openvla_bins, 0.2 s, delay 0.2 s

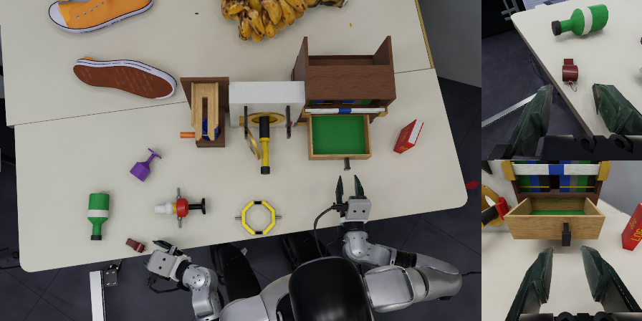R 266 48 1033, -2 -93 37, 100 -2 -1, 33. L -228 232 1054, -81 -27 52, 41 -89 18, 48. Camera 1106, 0 -20 -98

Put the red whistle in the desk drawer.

128 128 128 128 128 128 106 122 126 131 128 127 130 150
